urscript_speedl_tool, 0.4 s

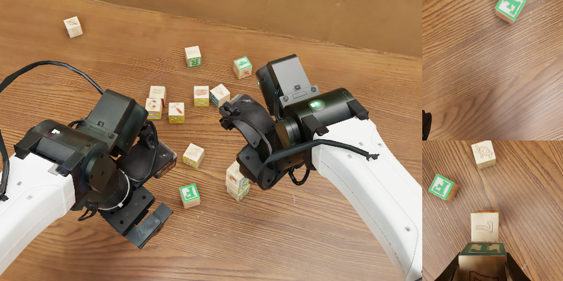R 67 682 351, -29 92 24, 68 3 73, 29. L -118 687 282, 15 97 17, 75 0 -66, 97. Camera 819, 0 87 50, 100 0 0

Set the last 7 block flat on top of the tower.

speedl(in_tool([0.000, 0.000, 0.001, -0.01, -0.01, -0.01]), a=5) # right
rq_move(207) # right
speedl(in_tool([0.000, 0.000, -0.001, 0.01, 0.00, 0.00]), a=5) # left
rq_move(1) # left
